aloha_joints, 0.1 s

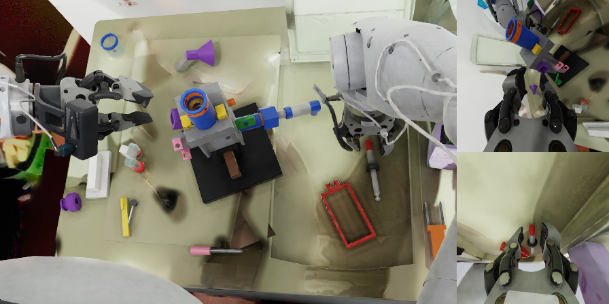R joints 0 -67 -44 -62 37 20 50, 420 -224 -14, -14 -2 -99, 16 -99 0, 33. L joints -28 -34 55 -113 69 1 21, 376 93 240, 24 -84 -49, -70 20 -68, 24. Camera 105 -205 847, 31 25 -92, 11 -97 -23
[-0.496, -0.591, 0.961, -1.976, 1.209, 0.015, 0.362, 0.20, -0.001, -1.174, -0.772, -1.078, 0.640, 0.347, 0.872, 0.28]

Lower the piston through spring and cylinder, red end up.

[-0.496, -0.591, 0.961, -1.976, 1.209, 0.015, 0.362, 0.20, -0.001, -1.174, -0.772, -1.078, 0.640, 0.347, 0.872, 0.28]
